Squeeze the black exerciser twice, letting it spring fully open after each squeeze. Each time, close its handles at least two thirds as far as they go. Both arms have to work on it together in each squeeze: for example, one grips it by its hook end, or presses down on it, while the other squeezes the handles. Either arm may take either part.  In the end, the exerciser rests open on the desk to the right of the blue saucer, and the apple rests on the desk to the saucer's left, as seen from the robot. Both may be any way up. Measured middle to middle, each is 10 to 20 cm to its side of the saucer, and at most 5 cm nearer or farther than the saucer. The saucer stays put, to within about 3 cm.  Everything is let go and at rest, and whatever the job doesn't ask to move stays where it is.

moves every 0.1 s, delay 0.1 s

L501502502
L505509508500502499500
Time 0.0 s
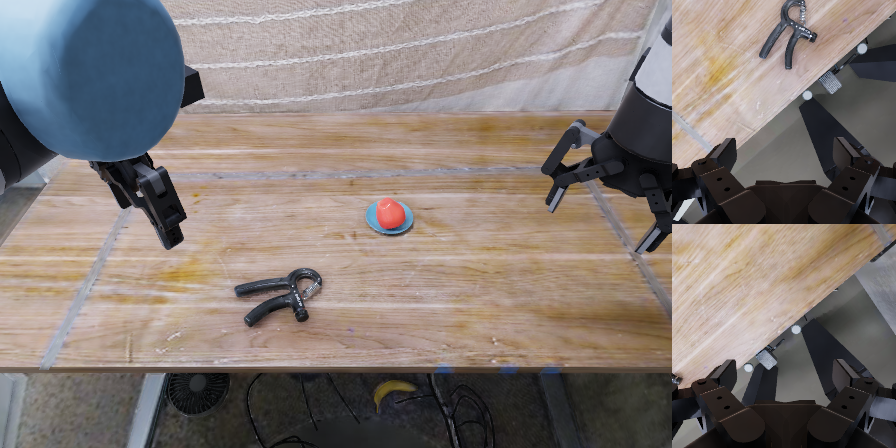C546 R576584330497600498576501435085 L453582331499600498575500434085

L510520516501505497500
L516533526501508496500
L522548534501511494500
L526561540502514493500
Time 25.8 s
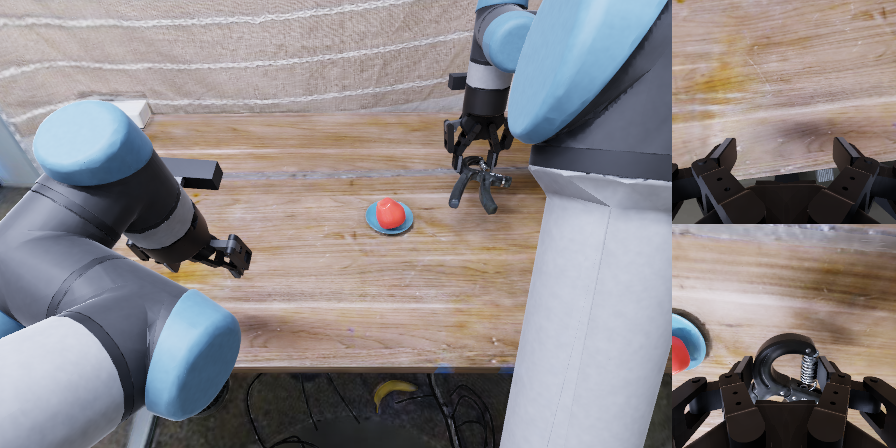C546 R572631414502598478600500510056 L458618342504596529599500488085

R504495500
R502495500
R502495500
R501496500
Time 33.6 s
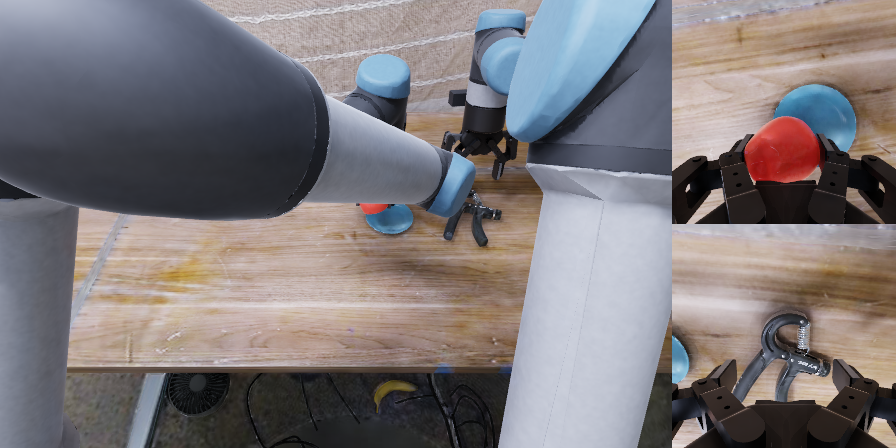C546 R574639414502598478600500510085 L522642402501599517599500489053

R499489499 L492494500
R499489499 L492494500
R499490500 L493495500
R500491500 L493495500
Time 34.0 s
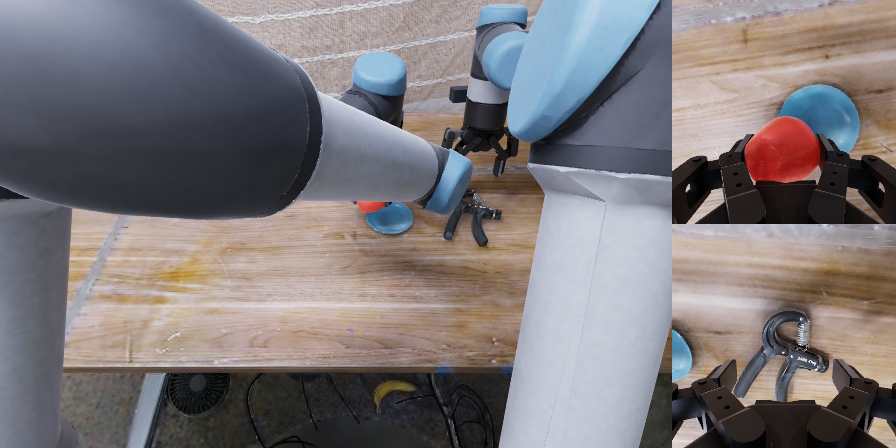C546 R574637414502598478600500510085 L520641402501599517599500489053

R500491500 L494496500
R499492500 L494496500
R499492500 L494496500
R499492500 L494496500
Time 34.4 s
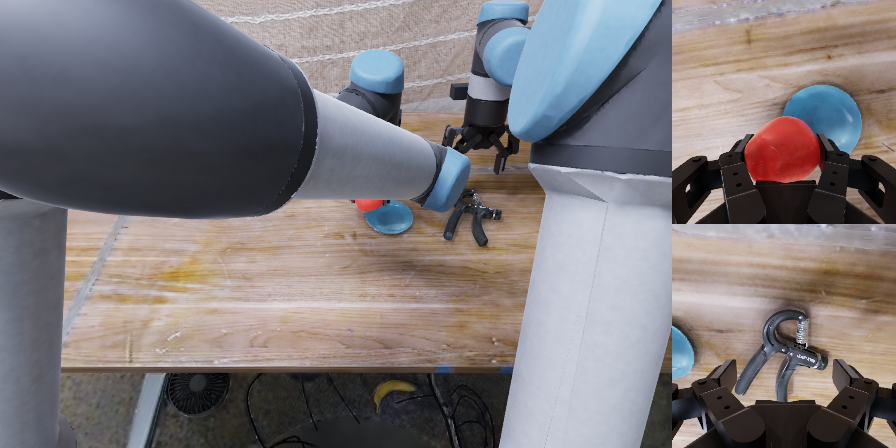C546 R574636414502598478600500510085 L519640402501599517599500489053

R499493500 L494496500
R499493500 L495496500
R499493500 L495496500
R499493500 L495496499
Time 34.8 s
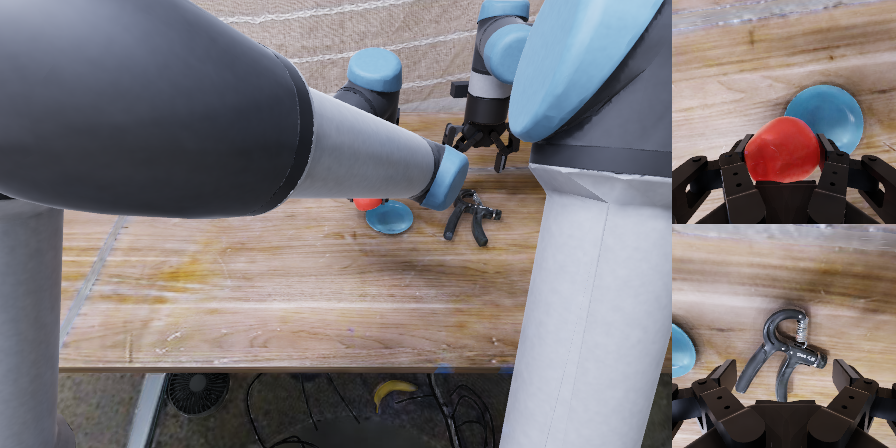C546 R574635414502598478600500510085 L519640402501599517599500489053

R499493499 L495497499
R499492499 L496497499
R499493499 L496497500
R499494500 L497498500
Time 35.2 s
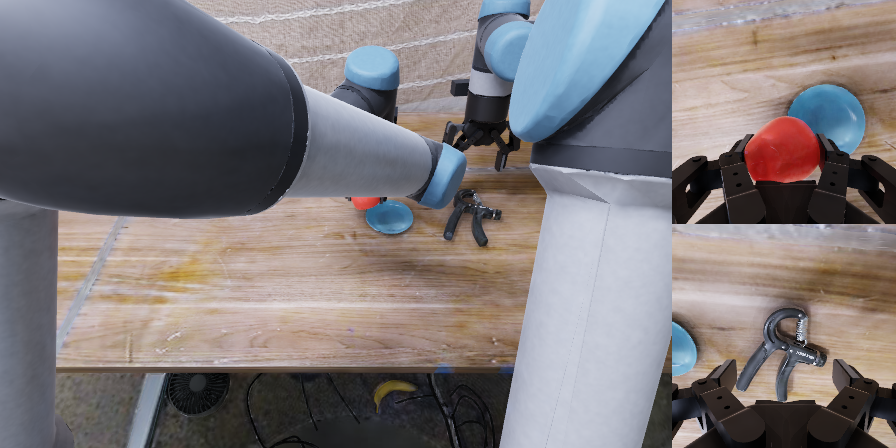C546 R574634414502598478600500510085 L518639402501599517599500489053

R500495500 L498498500
R500496500
R499496500
R499496500
R499497500
R499497500
R499497499
R499497499
R499497499
R499497499
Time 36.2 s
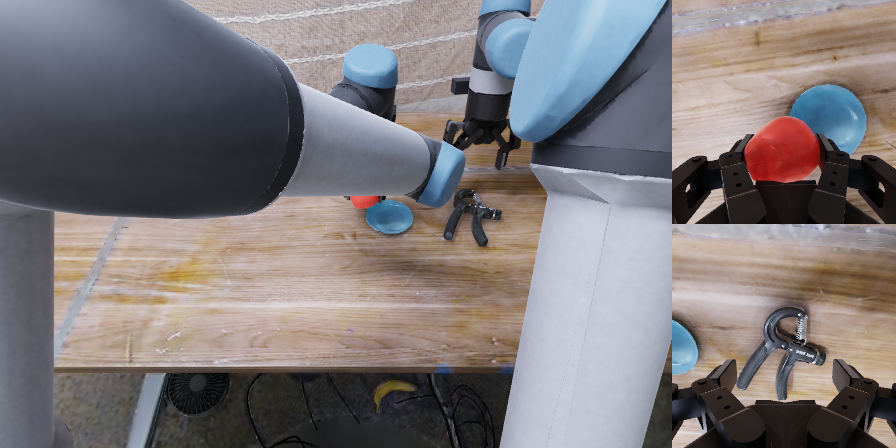C546 R574633414502598479600500510085 L517638402501599517599500489053

R499498499
R499498499
hold
hold
L494503500
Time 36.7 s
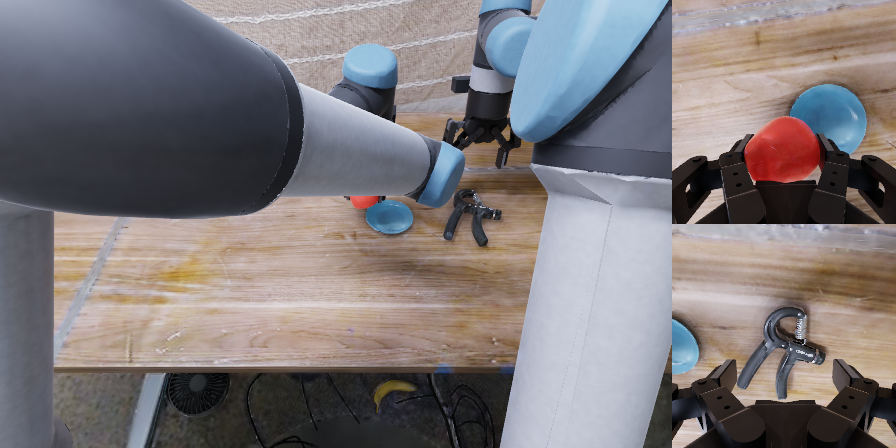C546 R574632414502598479600500510085 L517638402501599517599500489053

L489505501
L483506501
L482506502
L480507502
L479507502
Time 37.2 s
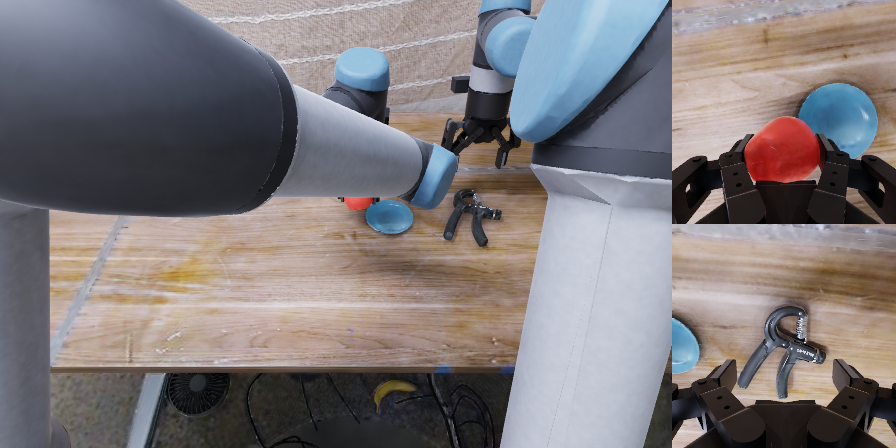C546 R574632414502598479600500510085 L514640402501599517599501489053

L478507502
L479507502
L479507502
L479507502
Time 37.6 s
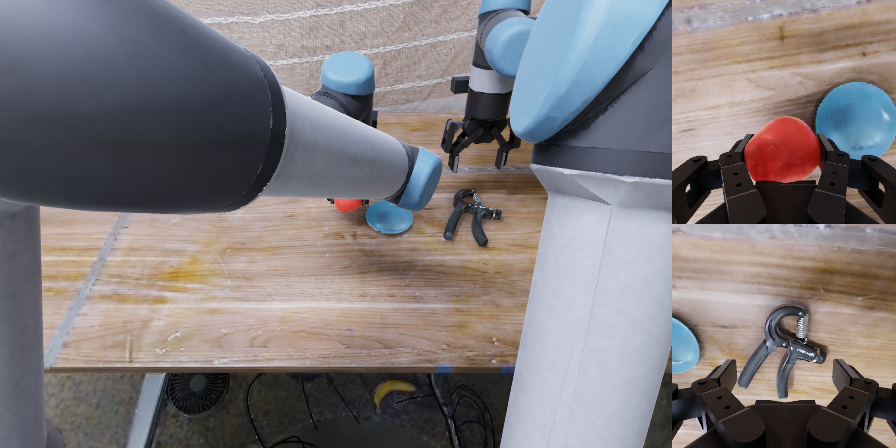C546 R573632414502598479600500510085 L509642403501599517599501489053

L478507501
L480507501
L479508501
L479508502
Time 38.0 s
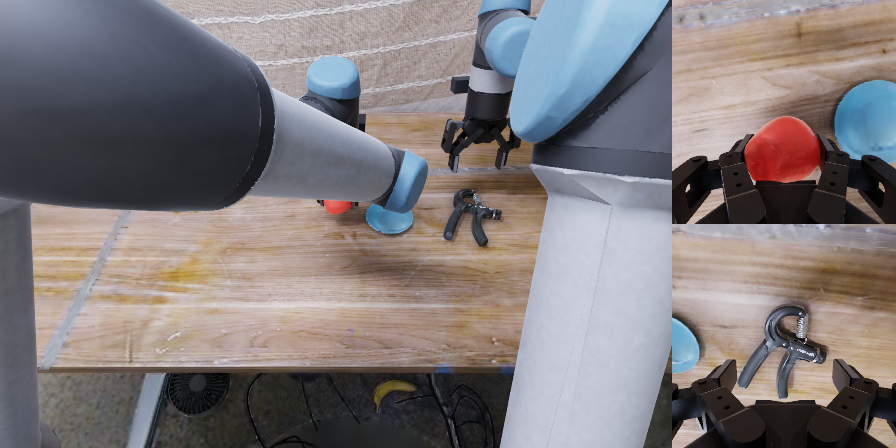C546 R573632414502598479600500510085 L503643403501599517599501489053

L478509502
L480509502
L482512501
L484516501
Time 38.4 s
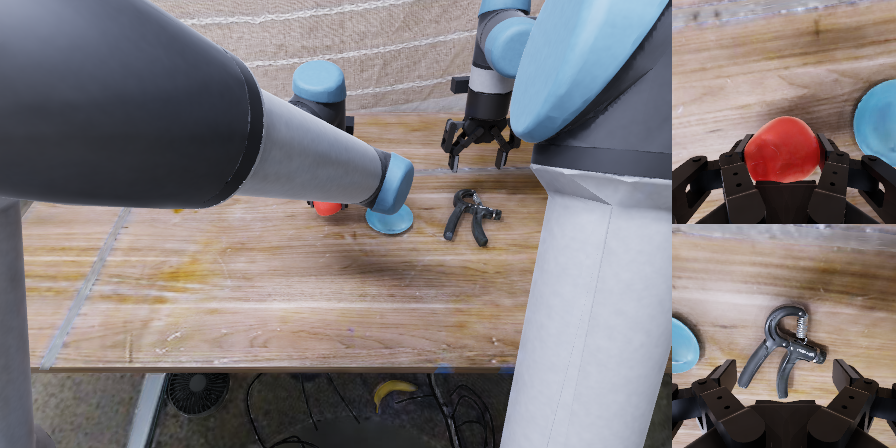C546 R573632414502598479600500510085 L498645403502599517599500489053

L486520501
L488519501
L492518500
L495516500
